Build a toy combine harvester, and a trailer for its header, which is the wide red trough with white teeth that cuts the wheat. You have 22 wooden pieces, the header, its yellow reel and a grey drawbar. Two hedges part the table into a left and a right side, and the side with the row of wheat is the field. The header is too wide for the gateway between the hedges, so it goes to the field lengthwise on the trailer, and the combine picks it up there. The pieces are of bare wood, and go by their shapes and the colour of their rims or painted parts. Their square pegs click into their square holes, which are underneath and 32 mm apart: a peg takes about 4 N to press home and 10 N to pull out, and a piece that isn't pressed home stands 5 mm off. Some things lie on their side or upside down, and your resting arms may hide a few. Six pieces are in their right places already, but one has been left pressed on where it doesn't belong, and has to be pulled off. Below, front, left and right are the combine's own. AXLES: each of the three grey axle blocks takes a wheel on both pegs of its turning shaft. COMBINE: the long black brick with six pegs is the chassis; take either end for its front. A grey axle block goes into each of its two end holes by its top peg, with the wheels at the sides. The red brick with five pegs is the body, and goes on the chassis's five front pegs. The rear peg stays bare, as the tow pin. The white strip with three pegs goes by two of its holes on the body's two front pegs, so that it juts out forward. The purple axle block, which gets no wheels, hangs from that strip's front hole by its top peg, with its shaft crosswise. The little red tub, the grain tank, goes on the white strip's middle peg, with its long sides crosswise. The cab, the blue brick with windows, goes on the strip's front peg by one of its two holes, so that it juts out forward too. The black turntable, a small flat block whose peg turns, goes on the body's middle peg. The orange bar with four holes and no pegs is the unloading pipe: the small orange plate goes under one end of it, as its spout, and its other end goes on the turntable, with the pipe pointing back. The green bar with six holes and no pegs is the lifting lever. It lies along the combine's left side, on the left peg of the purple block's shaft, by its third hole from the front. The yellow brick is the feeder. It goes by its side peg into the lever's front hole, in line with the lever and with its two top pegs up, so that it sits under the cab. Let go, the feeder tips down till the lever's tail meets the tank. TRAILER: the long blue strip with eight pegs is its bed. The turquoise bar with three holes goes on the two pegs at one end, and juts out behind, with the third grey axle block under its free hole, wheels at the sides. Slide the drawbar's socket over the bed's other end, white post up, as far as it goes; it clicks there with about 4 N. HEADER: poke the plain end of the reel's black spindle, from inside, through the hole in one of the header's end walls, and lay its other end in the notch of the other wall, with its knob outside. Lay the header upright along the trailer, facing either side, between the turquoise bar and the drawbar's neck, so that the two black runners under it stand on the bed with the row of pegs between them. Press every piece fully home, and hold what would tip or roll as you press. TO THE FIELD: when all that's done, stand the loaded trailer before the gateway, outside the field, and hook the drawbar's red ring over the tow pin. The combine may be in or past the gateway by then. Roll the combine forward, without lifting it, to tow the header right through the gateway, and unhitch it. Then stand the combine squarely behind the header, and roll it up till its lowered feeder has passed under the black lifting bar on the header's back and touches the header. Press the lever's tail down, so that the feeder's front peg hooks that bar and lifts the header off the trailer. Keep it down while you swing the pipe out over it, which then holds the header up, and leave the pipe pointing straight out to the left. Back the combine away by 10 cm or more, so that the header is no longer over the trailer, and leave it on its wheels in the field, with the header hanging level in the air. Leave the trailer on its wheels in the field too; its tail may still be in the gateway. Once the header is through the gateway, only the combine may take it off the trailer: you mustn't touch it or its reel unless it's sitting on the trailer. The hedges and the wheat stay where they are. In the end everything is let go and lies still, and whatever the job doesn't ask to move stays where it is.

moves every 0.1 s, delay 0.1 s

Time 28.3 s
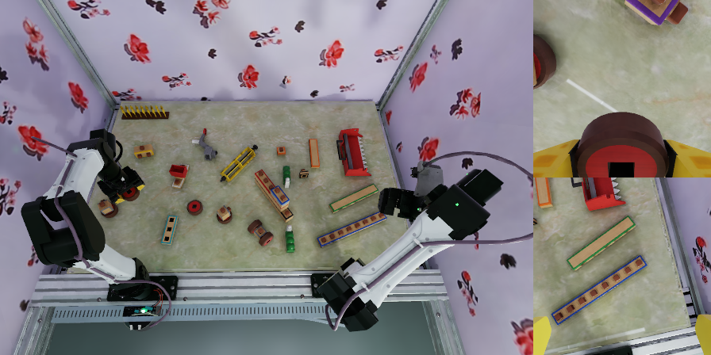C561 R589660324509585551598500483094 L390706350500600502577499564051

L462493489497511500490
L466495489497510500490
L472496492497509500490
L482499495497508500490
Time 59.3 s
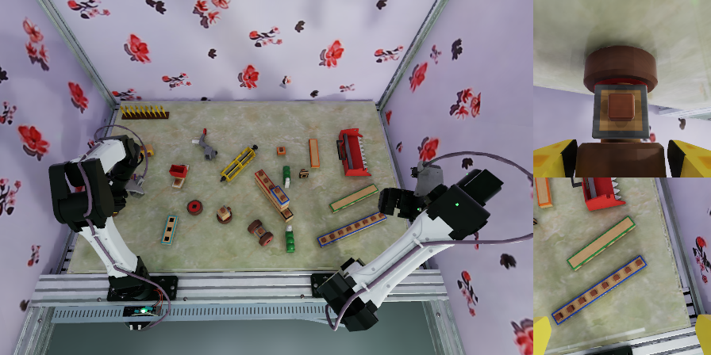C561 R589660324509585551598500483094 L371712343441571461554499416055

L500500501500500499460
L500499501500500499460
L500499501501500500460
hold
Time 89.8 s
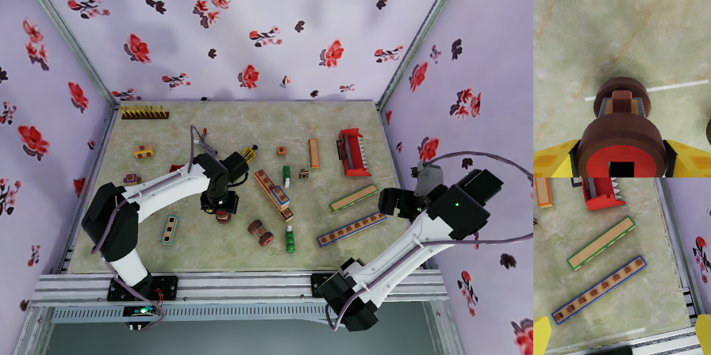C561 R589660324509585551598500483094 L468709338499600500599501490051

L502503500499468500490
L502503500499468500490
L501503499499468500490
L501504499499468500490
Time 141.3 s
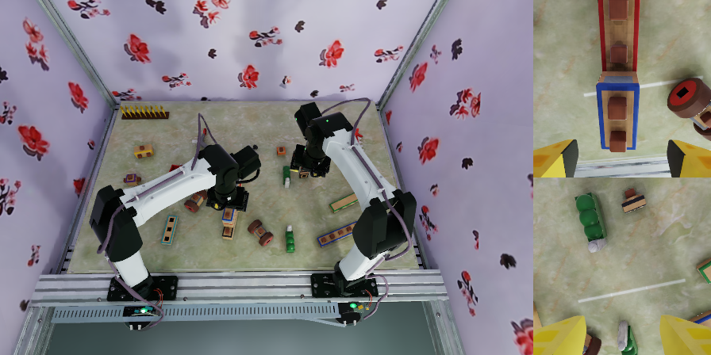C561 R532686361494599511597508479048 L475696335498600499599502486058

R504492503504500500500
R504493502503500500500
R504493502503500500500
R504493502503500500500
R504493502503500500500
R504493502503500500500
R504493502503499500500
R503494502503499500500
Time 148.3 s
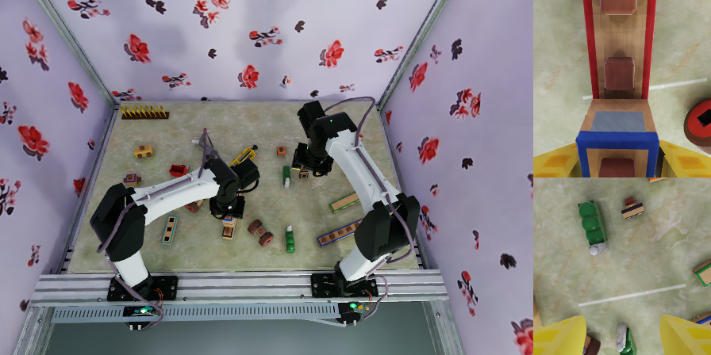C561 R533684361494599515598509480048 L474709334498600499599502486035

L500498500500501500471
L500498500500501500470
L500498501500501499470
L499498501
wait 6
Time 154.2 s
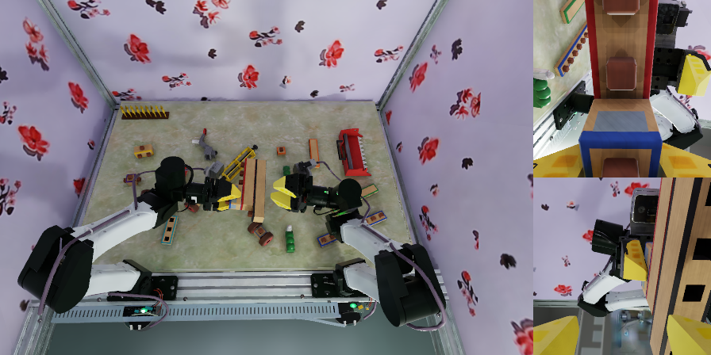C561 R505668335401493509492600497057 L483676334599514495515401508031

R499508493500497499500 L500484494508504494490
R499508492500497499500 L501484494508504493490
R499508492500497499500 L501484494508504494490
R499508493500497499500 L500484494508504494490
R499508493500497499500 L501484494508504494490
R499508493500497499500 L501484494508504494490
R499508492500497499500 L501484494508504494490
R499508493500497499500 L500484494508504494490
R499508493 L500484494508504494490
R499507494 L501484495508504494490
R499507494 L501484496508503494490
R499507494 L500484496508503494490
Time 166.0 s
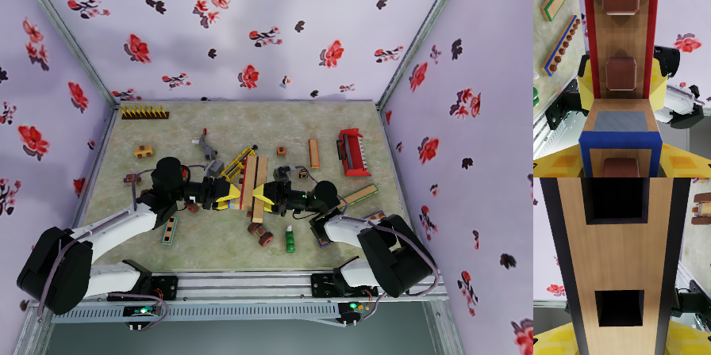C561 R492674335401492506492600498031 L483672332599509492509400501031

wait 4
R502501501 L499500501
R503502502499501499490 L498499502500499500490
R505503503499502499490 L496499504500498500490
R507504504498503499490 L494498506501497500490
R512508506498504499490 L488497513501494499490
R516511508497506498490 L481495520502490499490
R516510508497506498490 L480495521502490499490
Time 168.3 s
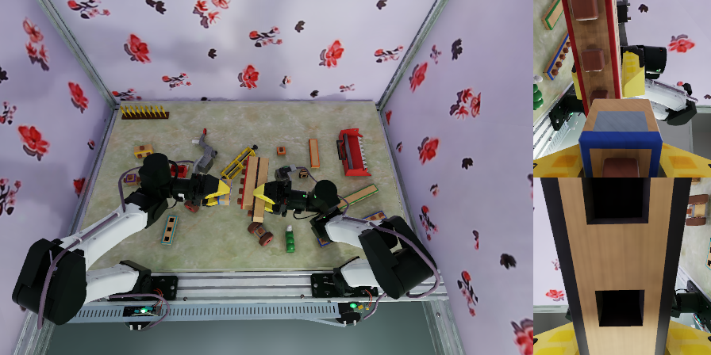C561 R493675335400494508494600494031 L476669334600508494508400497031

R498494498503499502490 L497508496495502501490
R498494498503499502490 L497508496495502501490
R499494499503499502490 L497508496495502501490
R499494499503500502490 L497509496495502501490
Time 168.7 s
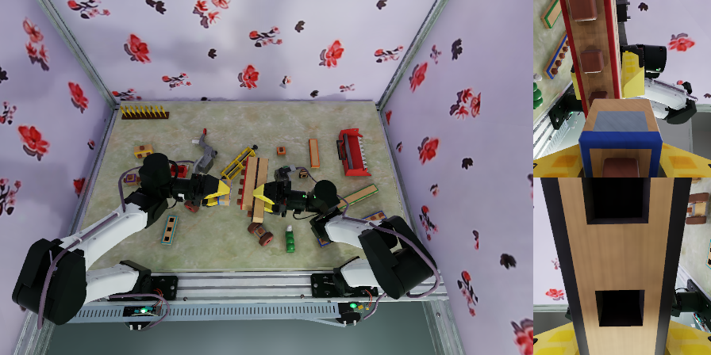C561 R492675335400494507494600494031 L476669333600508494508400497031

R500494500503500502490 L498509496495501501490
R500494500503500502490 L497509497495501501490
R500494500503500502490 L497509497495501501490
R500494500503500502490 L497509497495501501490
R500494500503500502490 L497504508496497504490
R500494500503500502490 L497500520497492507490
R500494500503500502490 L495502533498486511490
R500495501503500502490 L493510542499482515490
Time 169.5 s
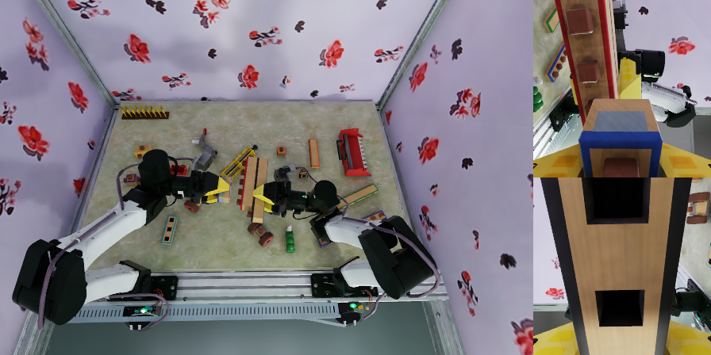C561 R492675335400493507493600495031 L476666336600510497509401496031

R500496501 L488525544498480519490
R500498501 L485535544496480522490
L481544540495482525490
L479546537495483527490
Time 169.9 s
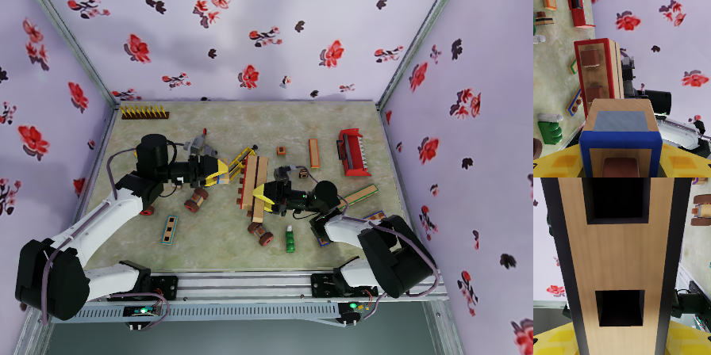C561 R492674335401492507492600498031 L474665349596522516523403492031

L475547531496486528490
L472547527496488529490
L469548521495490530490
L467548517494492531490
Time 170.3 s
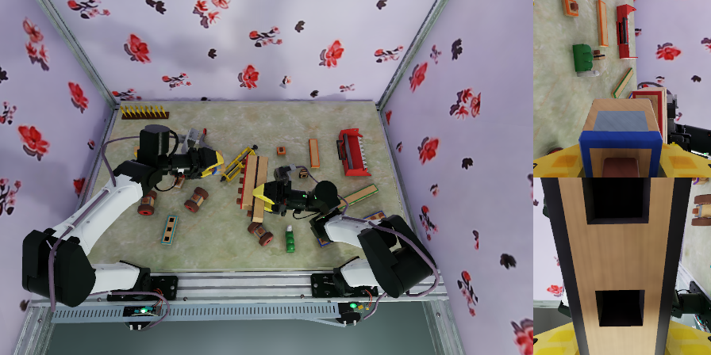C561 R492674335401492507492600498031 L467673361583545532549413496031

L464548511493494531490
L462548508492496531490
L460547503491498531490
L460546500490500531490
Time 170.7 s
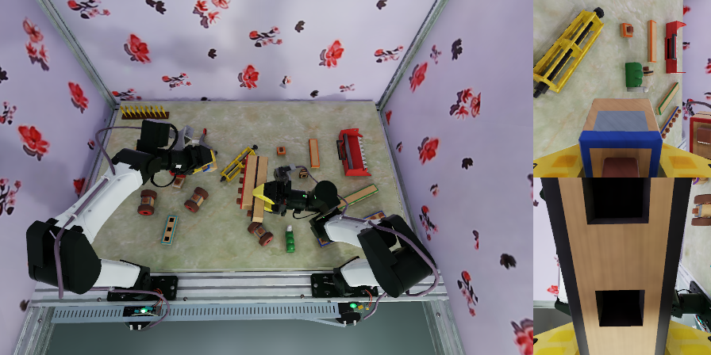C561 R492674335401492507492600497031 L459680366569563536568427499031

L459544495489502531490
L458543492488504531490
L457541489487505530490
L456541486486507530490
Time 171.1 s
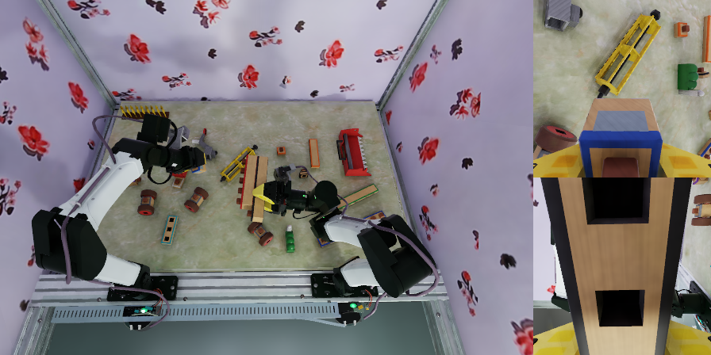C561 R492674335401492507492600497031 L450687368550580534585448500031

L456540483485508529490
L456539481483509529490
L456538480482510528490
L456537479481511527490
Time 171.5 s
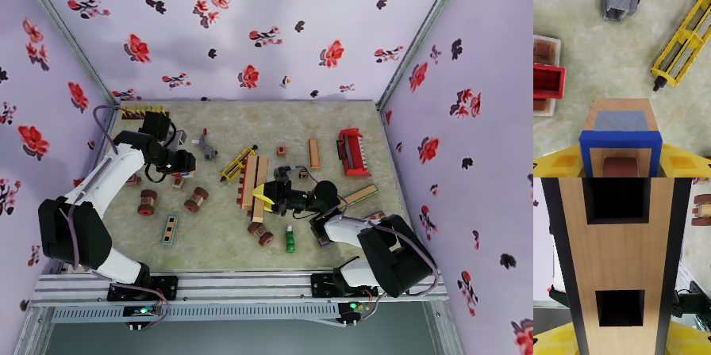C561 R492674335401492507492600497031 L438695367527593524596473495031

L458540477481511525490
L462540477481510523490
L467537478482509520490
L474535479484507515490
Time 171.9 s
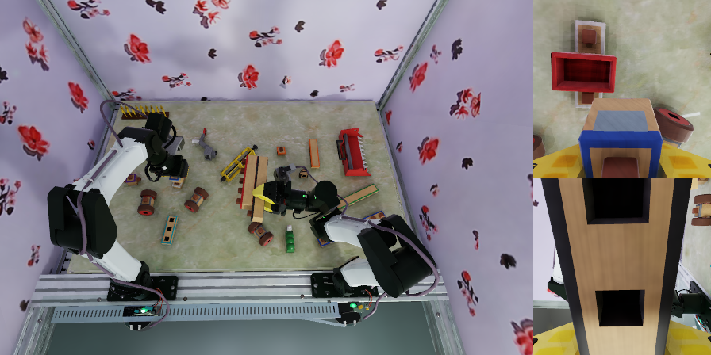C561 R492674335401492507492600497031 L430702366512598516599490488031

L480533480486505511490
L484531480487503509490
L486532478486502507490
L487532479486501507490
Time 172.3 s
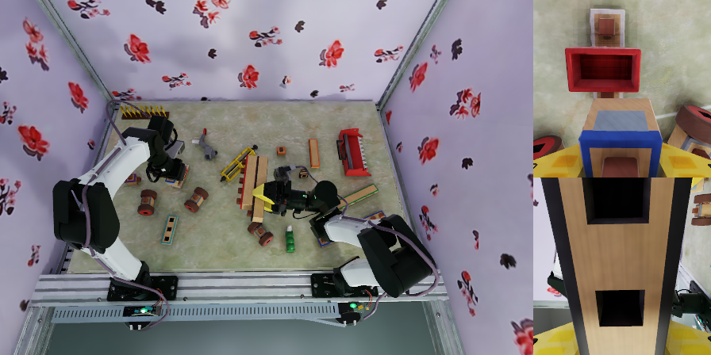C561 R492674335401492507492600497031 L426706365505599512598497483031

L488531480487501506490
L488530481488500506490
L489530480488500505490
L489529481488500505490
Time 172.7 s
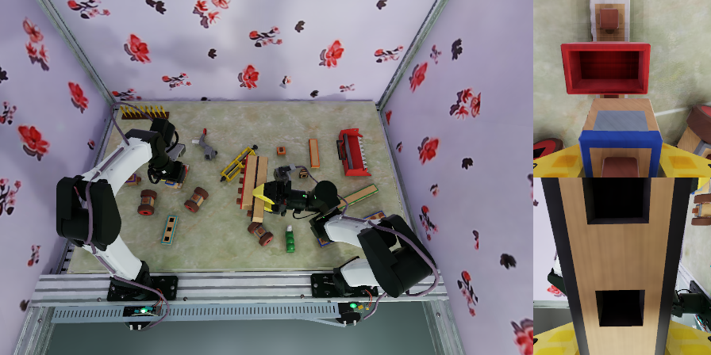C561 R492674335401492507492600497031 L425710365502600509598499481031

L490526481489500505490
L490523481489499505490
L491522480489499504490
L491521480489499504490
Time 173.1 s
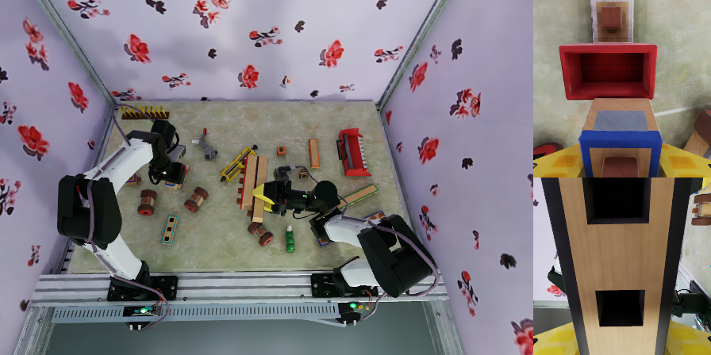C561 R492674335401492507492600497031 L425711365501600509598500480031

L491521479489499504490
L491521479488499504490
L491521479488499504490
L491520479488499504490
L491520479488499504490
L491520479488499504490
L491520479488499504490
L491520479488499504490
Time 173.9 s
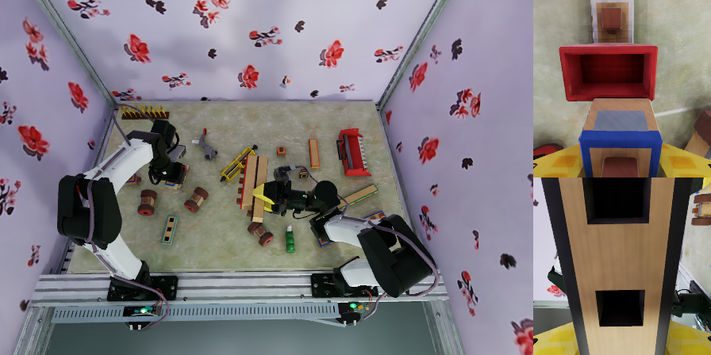C561 R492674335401492507492600497031 L425712365501600509598501480031

L493518481490499503490
L493517482490499503490
L493517482490499503490
L493517482490499503490
L493517482490499503490
L493517482490499503490
L493517482490499503490
L493517482490499503490
L493517482490499503490
L493517482490499503490
L500500500500500500490
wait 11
L497506492496500502490
L494511486493499503490
L492514481490499504490
L491517478489499504490
L490519475487498505490
L489521472486498506490
L489521472485498506490
L489521472486498506490
L489521472486498506490
L490520474487499505490
L491519477488499504490
L492518479489499504490
L493517482490499503490
L493517482490499503490
L493517482490499503490
L493517482490499503490
L493517482490499503490
L493517482490499503490
L493517482490499503490
L493517482490499503490
L493517482490499503490
L493517482490499503490
L493517482490499503490
L493517482490499503490
L493517482490499503490
L493517482490499503490
L493517482490499503490
L500500500500500500490
hold
hold
hold
hold
L500500500
hold
hold
hold
hold
hold
hold
L499502499
L498505498498500501490
L497508497497500501490
L496510496496500501490
L496511496496500501490
L495513496495500501490
L494516495494500502490
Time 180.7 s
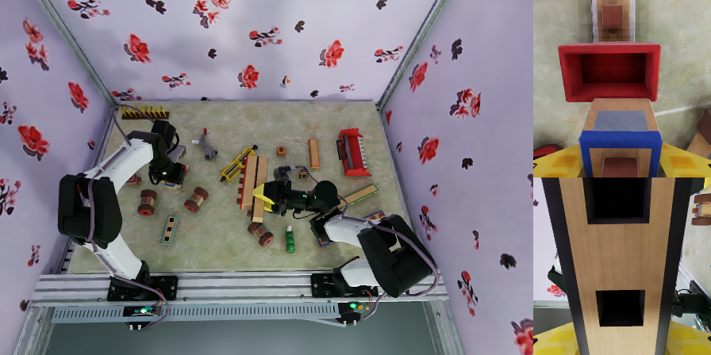C561 R492674335401492507492600497031 L424712365501600509598500480031

L493517494493499502490
L493519494492499502490
L492521493492499503490
L492521493492499503490
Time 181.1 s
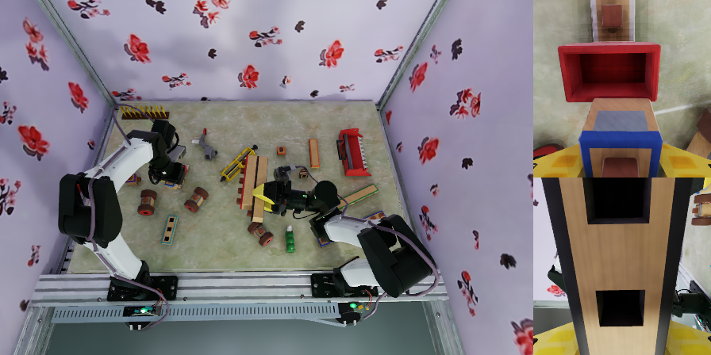C561 R492674335401492507492600497031 L424712365501600508598500479031

L492521493493499503490
L492521493493499503490
L492521493493499503490
L492521493493499503490
L492521493493499503490
L492521493493499503490
L492521493493499503490
L492521493493499503490
L492521493493499503490
L492521493493499503490
L492521493493499503490
L492521493493499503490
L500500500500500500490
hold
hold
hold
hold
L500500500
hold
hold
hold
hold
hold
hold
L497507498498500501490
L494513497496499502490
L492517495495499503490
L491521495494499503490
L490523494493498504490
L489526493493498504490
L488528492492498505490
L488528491492498505490
L488528491492498504490
L490524491492498504490
L492521492493498503490
L492521492493498503490
L492521492493498503490
L492521492493498503490
L492521492493498503490
L492521492493498503490
L492521493493498503490
L492521493493498503490
L492521493493498503490
L492521493493498503490
L492521493493498503490
L492521493493498503490
L492521493493498503490
L492521493493498503490
L500500500500500500490
hold
hold
hold
hold
L500500500
hold
hold
hold
hold
hold
hold
L499502499
L498505499498500501490
L497508497
L496511497497499501490
L496511497496499501490
L495513496496499502490
L494516495495499502490
L494517494494499502490
L493519494494499502490
L492521493493498503490
L492521493493498503490
L492521493493498503490
L492521493493498503490
L492521493493498503490
L492521493493498503490
L492521493493498503490
L492521493493498503490
L492521493493498503490
L492521493493498503490
L492521493493498503490
L492521493493498503490
L492521493493498503490
L492521493493498503490
L500500500500500500490
hold
hold
hold
hold
L500500500
hold
hold
hold
hold
hold
hold
L497507498498499501490
L494513497496499502490
L492517495495499503490
L491521494494498504490
L490523494493498504490
L489526493492498504490
L488528492492498505490
L488528492492498505490
L488528491491498505490
L490524491492498504490
L492520492493498503490
L492521492493498503490
L492521492493498503490
L492521492493498503490
L492522492493498503490
L492521493493498503490
L492521493493498503490
L492521493493498503490
L492521493493498503490
L492521493493498503490
L492521493493498503490
L492521493493498503490
L492521493493498503490
L492521493493498503490
L500500500500500500490
hold
hold
hold
hold
L500500500
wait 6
L499503499
L498505498498500501490
L497508498
L496511497497499501490
L496511496497499501490
L495513496496499502490
L494516495495499502490
L494517494495499502490
L493519494494499502490
L492522493493498503490
L492521493493498503490
L492521493493498503490
L492521493493498503490
L492521493493498503490
L492521493493498503490
L492521493493498503490
L492521493493498503490
L492521493493498503490
L492521493493498503490
L492521493493498503490
L492521493493498503490
L492521493493498503490
L492521493493498503490
L500500500500500500490
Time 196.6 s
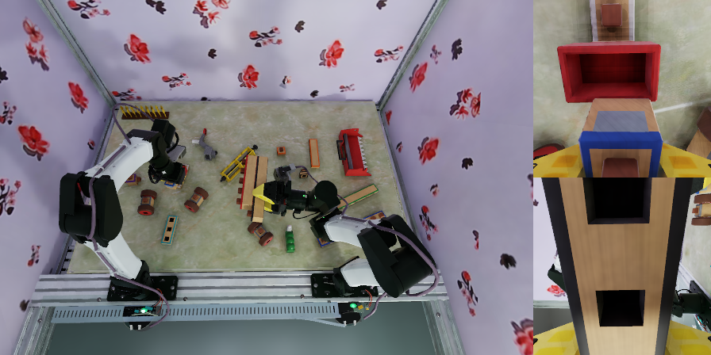C561 R492674335401492506492600497031 L424712365502600507598500479031

hold
hold
hold
hold
L500500500
hold
hold
hold
hold
hold
hold
L497507498498499501490
L494513497496499502490
L492517496495499503490
L491520495494498504490
L490523494494498504490
L489526493493498504490
L488528492492498505490
L488528491492498505490
L488527491492498505490
L490524491492498504490
L492521492493498503490
L492521492493498503490
L492521492493498503490
L492521492493498503490
L492521492493498503490
L492521493493498503490
L492521493493498503490
L492521493493498503490
L492521493493498503490
L492521493493498503490
L492521493493498503490
L492521493493498503490
L492521493493498503490
L492521493493498503490
L500500500500500500490
hold
hold
hold
hold
L500500500
hold
hold
hold
hold
hold
hold
L499502499
L498505499498500501490
L497508498
L496511497497499501490
L496511497497499501490
L495513496496499502490
L494516495495499502490
L494517495495499502490
L493519494494498503490
L492521493493498503490
L492521493493498503490
L492521493493498503490
L492521493493498503490
L492521493493498503490
L492521493493498503490
L492521493493498503490
L492521493493498503490
L492521493493498503490
L492521493493498503490
L492521493493498503490
L492521493493498503490
L492521493493498503490
L492521493493498503490
L500500500500500500490
hold
hold
hold
hold
L500500500
hold
hold
hold
hold
hold
hold
L497507498498499501490
L494513497496499502490
L492517495495498503490
L491520494494498504490
L490523494493498504490
L489526493492498505490
L488527492492498505490
L488527492492498505490
L488527491492498505490
L490524491492498504490
L492521492493498503490
L492521492493498503490
L492521492493498503490
L492521492493498503490
L492521492493498503490
L492521493493498503490
L492521493493498503490
L492521493493498503490
L492521493493498503490
L492521493493498503490
L492521493493498503490
L492521493493498503490
L492521493493498503490
L492521493494498503490
L500500500500500500490
hold
hold
hold
hold
L500500500
hold
hold
hold
hold
hold
hold
L499503499
L498505498498500501490
L497508497
L496511497497499501490
L496511496497499501490
L495513496496499502490
L494516495495499502490
L494517494495499502490
L493519494494498503490
L492521493493498503490
L492521493493498503490
L492521493493498503490
L492521493493498503490
L492521493493498503490
L492521493493498503490
L492521493493498503490
L492521493493498503490
L492521493493498503490
L492521493493498503490
L492521493493498503490
L492521493493498503490
L492521493493498503490
L492521493493498503490
L500500500500500500490
hold
hold
hold
hold
L500500500
hold
hold
hold
hold
hold
hold
L497507498498499501490
L494513497496499502490
L493517496495499503490
L491520495494498504490
L490523494493498504490
L489526493493498505490
L488528493492498505490
L488527492492498505490
L488527491492498505490
L490524492492498504490
L492521492493498503490
L492521492493498503490
L492521492493498503490
L492521492493498503490
L492521492493498503490
L492521493493498503490
L492521493493498503490
L492521493493498503490
L492521493493498503490
L492521493493498503490
L492521493493498503490
L492521493493498503490
L492521493493498503490
L492521493493498503490
L500500500500500500490
hold
hold
hold
hold
L500500500
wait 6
L496501501
L493501501
L493501501
L494501501
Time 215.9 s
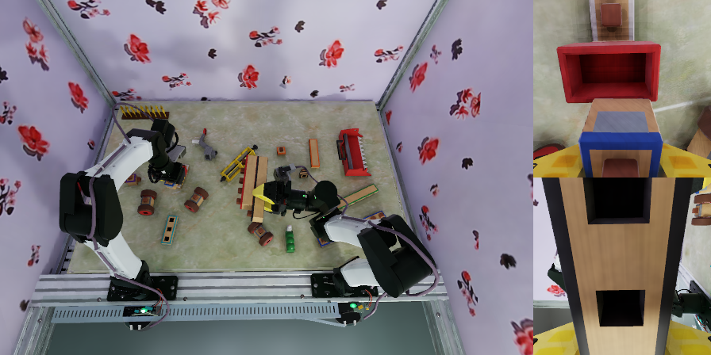C561 R492674335401492506492600497031 L424712365502600506598499478031

L494501500
L494501500
L494510501
L495518501
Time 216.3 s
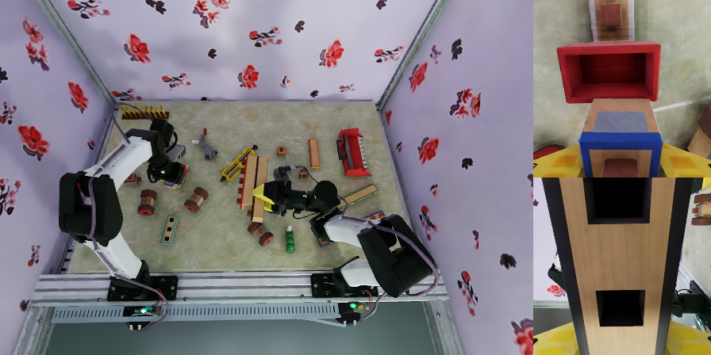C561 R492674335401492506492600497031 L424712365503600506597499477031

L494517500
L494523500
L494528500
L494532500
L494533499498499502490
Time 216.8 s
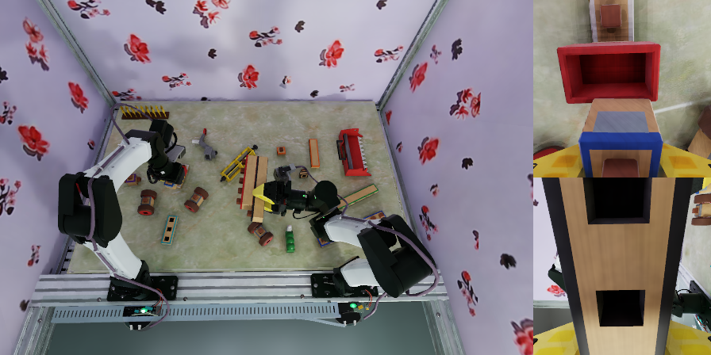C561 R492674335401492506492600497031 L424712365503600508597499477031

L494534498496499502490
L495533499496499502490
L496533499496499502490
L497533499496499501490
L498532499497499501490
L498532499497499501490
L499532499497499501490
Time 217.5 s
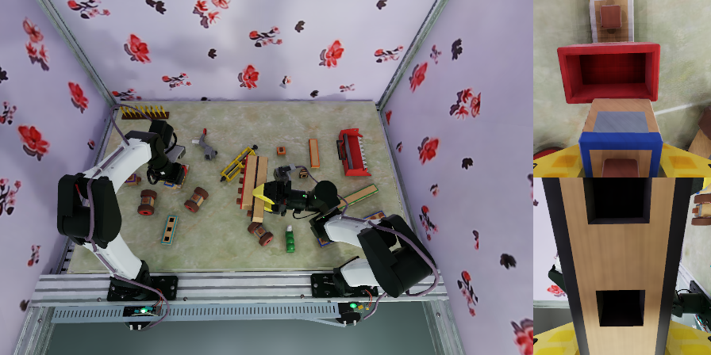C561 R492674335401492506492600497031 L424712365503600509597499477031

L499533499496499501490
L500533499496499501490
L500532499496499501490
L500533499496499501490
L498532499497499502490
L496532500497499502490
L496531500497499502490
L496531500497499502490
L496531500497499502490
L496531500497499502490
L496531500497499502490
L496531500497499502490
L496531500497499502490
L496531500497499502490
L496531500497499502490
L496532500497499502490
L496532500497499502490
L496532500497499502490
L496531500497499502490
L500500500500500500490
hold
L504507497
L504507497
L503509497497500501490
L502511495496499501490
L501514495495499502490
L500517494494499503490
L500517495494499503490
L499519494492498503490
L498522493491498504490
